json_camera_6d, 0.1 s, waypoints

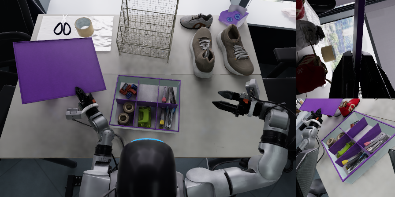R 242 -2 686, -87 -28 41, 49 -40 77, 77. L -282 -36 797, -58 -79 22, 27 -44 -86, 4. Camera 851, 1 -41 -91
{"right": {"position": [0.242, -0.002, 0.686], "rotation": [0.055, -0.874, -0.484, 0.493, -0.397, 0.774], "gripper": 0.077}, "left": {"position": [-0.282, -0.036, 0.797], "rotation": [-0.768, 0.437, -0.467, 0.271, -0.439, -0.857], "gripper": 0.004}}

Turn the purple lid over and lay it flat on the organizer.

{"right": {"position": [0.242, -0.002, 0.687], "rotation": [0.056, -0.871, -0.487, 0.494, -0.400, 0.772], "gripper": 0.078}, "left": {"position": [-0.267, -0.031, 0.784], "rotation": [-0.677, 0.387, -0.626, 0.452, -0.453, -0.768], "gripper": 0.000}}
